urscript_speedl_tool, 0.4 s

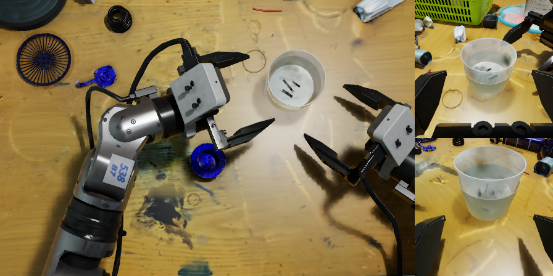R 165 663 127, -73 31 60, 64 1 77, 82. L 60 621 150, 90 26 34, 35 -1 -94, 82. Camera 707, 0 99 14, 100 0 0

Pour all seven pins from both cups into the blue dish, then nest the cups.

speedl(in_tool([-0.011, 0.004, 0.047, 0.00, -0.01, 0.01]), a=5) # right
rq_move(0) # right
speedl(in_tool([-0.010, 0.002, 0.046, -0.01, 0.00, 0.00]), a=5) # left
rq_move(0) # left
